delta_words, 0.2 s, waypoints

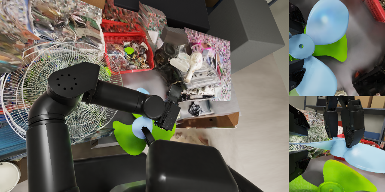R 280 763 119, -48 16 86, 26 97 -4, 30. L 315 756 204, 11 95 29, 94 -1 -35, 54. Camera 923, 33 88 33, 94 -35 0

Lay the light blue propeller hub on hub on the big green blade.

R right 14 up 6 near 26 tipaway 0 open 13 L right 1 down 1 near 1 tipaway 0 close 13
